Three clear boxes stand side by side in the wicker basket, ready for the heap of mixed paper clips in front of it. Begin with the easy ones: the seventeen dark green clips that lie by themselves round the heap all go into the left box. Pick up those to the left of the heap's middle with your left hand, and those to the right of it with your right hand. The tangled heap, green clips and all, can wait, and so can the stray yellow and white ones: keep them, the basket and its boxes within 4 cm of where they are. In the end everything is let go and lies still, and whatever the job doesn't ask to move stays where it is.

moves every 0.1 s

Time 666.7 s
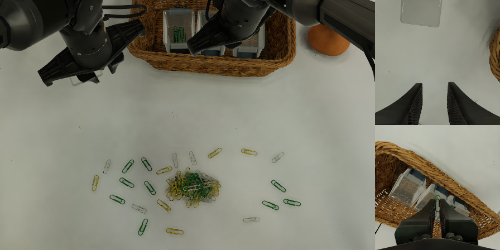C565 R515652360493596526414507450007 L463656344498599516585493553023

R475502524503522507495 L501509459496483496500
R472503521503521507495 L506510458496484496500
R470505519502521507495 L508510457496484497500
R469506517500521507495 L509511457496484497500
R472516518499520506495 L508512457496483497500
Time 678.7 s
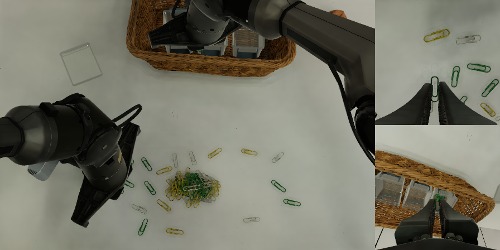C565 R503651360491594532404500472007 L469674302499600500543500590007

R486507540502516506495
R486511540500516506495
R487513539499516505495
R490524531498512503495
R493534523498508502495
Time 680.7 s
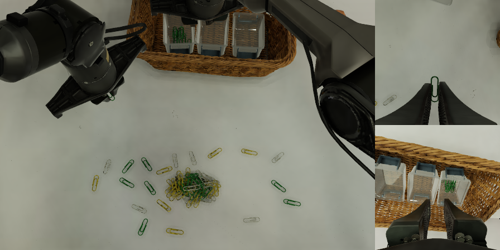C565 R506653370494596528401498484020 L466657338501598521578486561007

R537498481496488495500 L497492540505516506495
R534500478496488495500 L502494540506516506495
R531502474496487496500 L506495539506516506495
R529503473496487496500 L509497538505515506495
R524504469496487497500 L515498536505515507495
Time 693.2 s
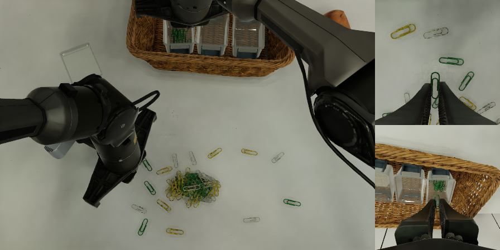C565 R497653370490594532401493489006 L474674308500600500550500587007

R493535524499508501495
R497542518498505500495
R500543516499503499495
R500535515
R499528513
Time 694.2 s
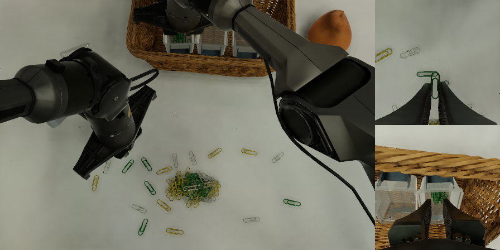C565 R496666376492595531400494495016 L472668319500600506561495579007

R505461487 L491479538507516502495
R514467485500496498500 L492479538507516502495
R522475484498491495500 L491480538506517503495
R532487485497487493500 L492482539506517503495
R539494487497484493500 L492485539506517504495
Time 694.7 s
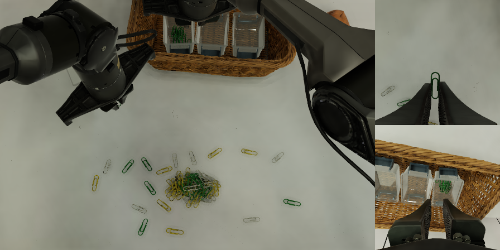C565 R503653369493596528401497485016 L469659336501599517577489562007

R544499489497484493507 L494489539506516505495
R543500491498484494507 L496490539505516505495
R540500489498483494500 L500491540505516505495
R538500487498483495500 L504492541505516505495
R537502483498483495500 L512495538506516505495
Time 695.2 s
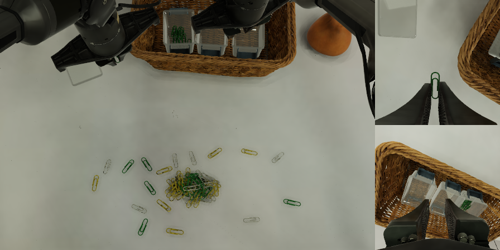C565 R521652364496598521407504462022 L469653353500597525590489543007

R536502480498483495500 L518497536506516506495
R532504475498483495500 L525500532506515506495
R528504472498482495500 L532501528506516506495
R522506467498482496500 L539503523505516506495
R519507465498483496500 L541504520504516506495
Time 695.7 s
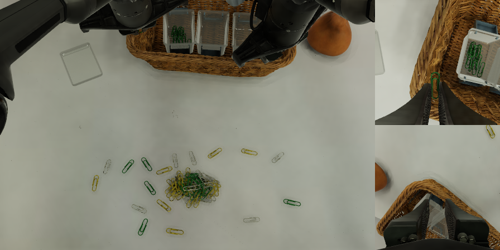C565 R533653352498599515420507441022 L479652367499594534597493523007

R514508462497483497500 L542507517502516507495
R512508461497483497500 L541510516500516507495
R509509460497483497500 L531521515499513506495
R507510460497483497500 L521532514499510504495
R505511459497483497500 L510539513499506502495
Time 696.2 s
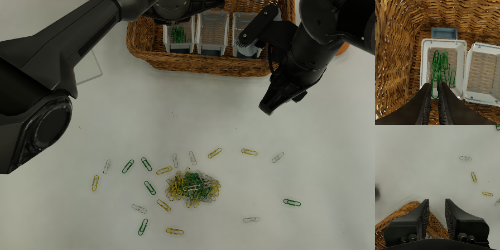C565 R539655335499600509436506423022 L491658374498594535600500505007

R504512459497482497500 L505541513499503501495
R504512460497483498500 L504534513
R505512462497483498500 L504527513
R505512465498485498500 L503514509
R504513467498486499500 L504505506
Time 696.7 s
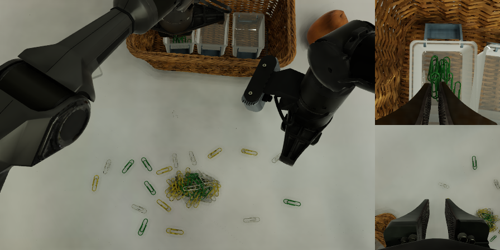C565 R541659320501600504455504411022 L492670377497594533600502504007

R504512471498487499500 L504489499502500499514
R504512474498488499500 L504478494502501499511
R503512476498489499500 L503467489501500499507
R502512478498490500500 L503460485
R502512480498491500500 L501466476498504500500
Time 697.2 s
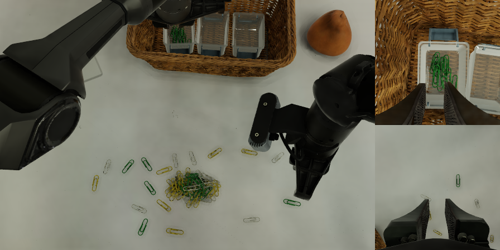C565 R543663310502600500470501405022 L491659375498594535600501504017

R502511482498492500500 L498474469496508502500
R502512485499493500500 L494487462494511503500
R502512487499494500500 L493497457492512503500
R501513490500497500500 L492503456492513502507
R500513492 L494506458493513501507
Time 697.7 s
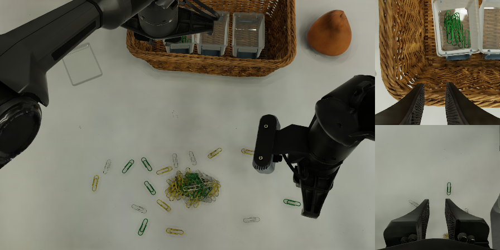C565 R544666305502600499477499403022 L486655359496597525599507490021

R500514494 L494506459494513501500
R501515495 L494507459494513500500
R501515495 L494507459494514500500
R501515496 L494508459493514499500
R502512496 L494510459493514499500
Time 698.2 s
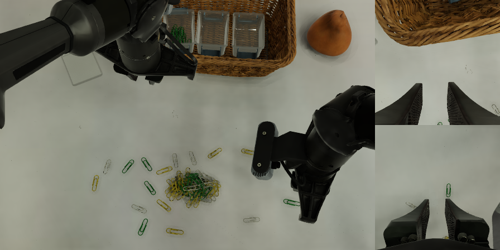C565 R543669304501600500477500403022 L480657344497599517596508473023

R502509496 L493511459493513499500
R502507496 L493512460494513499500
R502507495 L493512460494513499500
R502507496 L493514460494514499500
R502507496 L493515461494513498500
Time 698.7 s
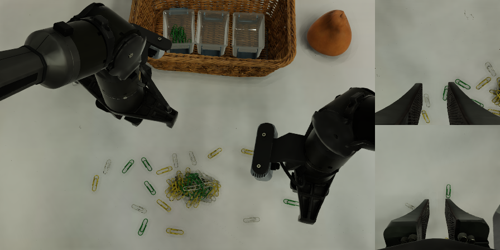C565 R543670304501600500477500403022 L474662327497600506589505454023

R502505496 L497511473496509498500
R501503498 L499511478496508498500
L500512480497507498500
L499514479497507498500
L500512483497505498500
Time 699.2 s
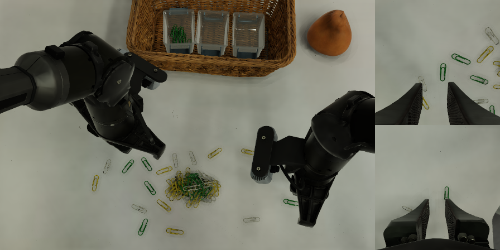C565 R544671303501600499477499403022 L471666318498600500583502444023

L502511489499503498500
L503511493
L504511494
L503512495
L503513495
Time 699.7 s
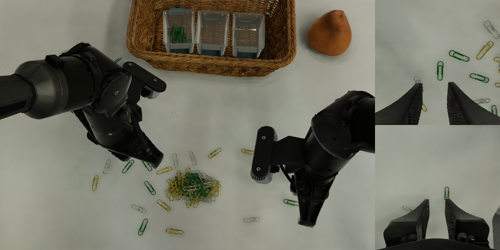C565 R544671303502600499477499403022 L471669317499600500582501443023

L502514494
L502515494
L502512494
L502509495
L502507495
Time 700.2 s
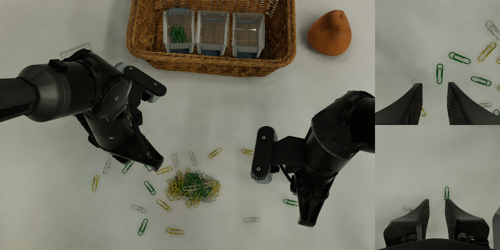C565 R544671303502600499477499403022 L471671316500600501582501443023

L502507494
L502507494
L502507495
L501505496
L501503497
L501502498
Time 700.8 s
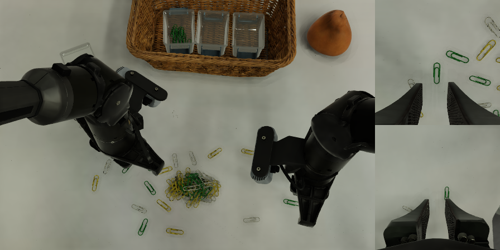C565 R544671303502600499477499403022 L471673315500600500582500442023

hold
hold
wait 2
R498506495
R495512490
R495517488
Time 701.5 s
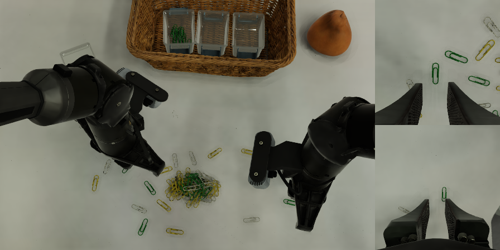C565 R543673302502600499477499403022 L471673315500600500582500442023

R495520489
R497519494 L500509501
R498517497 L501518501
R499513499 L501522501
R500510499 L500521501
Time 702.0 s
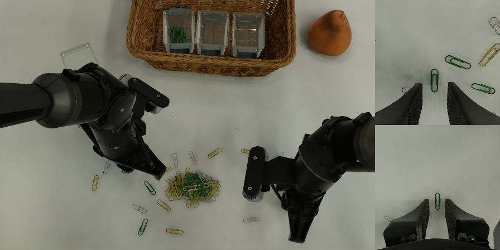C565 R542680299502600499477499403022 L472678315500600499582500442023

R500507499 L500515501
R501505499 L500511501
R501503499 L500507501
R501502500 L500505501
R501501500499500500478 L500501501500500500477
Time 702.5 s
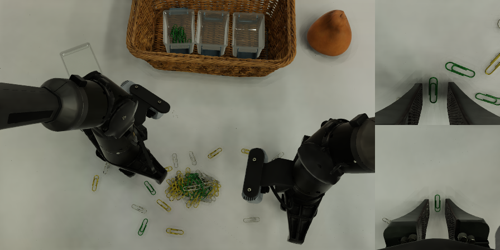C565 R542682299502600499477499403016 L472682315500600499582500442017

R501500499499500500478 L500500501500500500477
R500500500500500500491 L499499501500500500491
R500497500500500500495 L499499501500500500495
R500488500500500500495 L499491502500500500495
R499481501500500500495 L499483503500500500495
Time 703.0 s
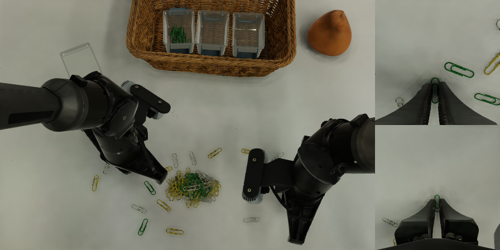C565 R542681299502600499477499403006 L472682315500600499582500442007

R497474504 L500476506
R495471507 L502470510
R495479506 L503476510
R496487504 L502484507
R497492502 L500490505
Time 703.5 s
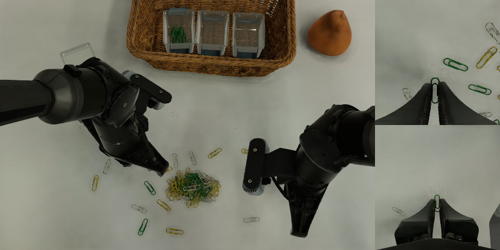C565 R542675300503600499478499403006 L472676316500600499582500442007

R497493502 L500492504
R497494502 L500492505
R497494502 L501492505
R497495502 L500493504
R498497501 L500496503
